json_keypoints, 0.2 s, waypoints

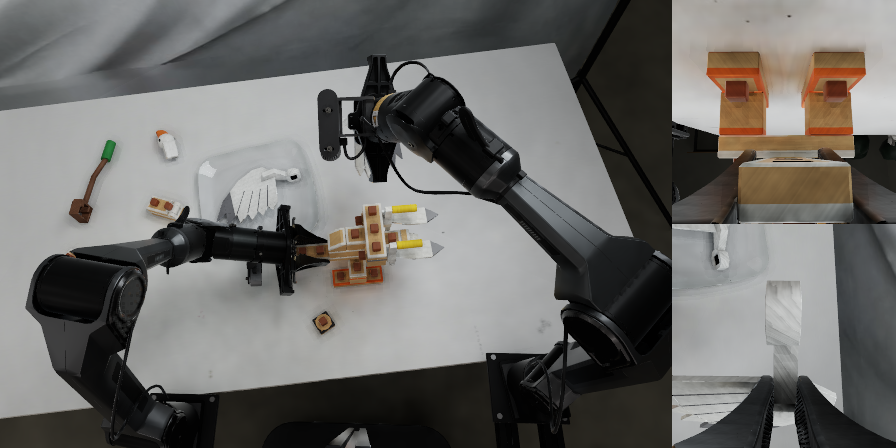R 379 -64 291, 58 23 -78, 81 -10 58, 12. L 263 26 72, -3 -86 -50, 100 -3 0, 31. Camera -20 -13 840, 40 1 -92, -11 -99 -6
{"right": {"points": [309.4, -91.3, 385.0, 366.7, -62.6, 282.3, 392.3, -65.6, 300.6]}, "left": {"points": [265.9, 129.4, 132.9, 288.1, 25.0, 72.4, 237.2, 26.7, 72.3]}}

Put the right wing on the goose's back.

{"right": {"points": [305.6, -79.9, 372.5, 364.7, -58.6, 269.9, 380.8, -56.2, 281.5]}, "left": {"points": [266.1, 129.4, 132.9, 272.8, 25.5, 72.3, 252.8, 26.2, 72.3]}}
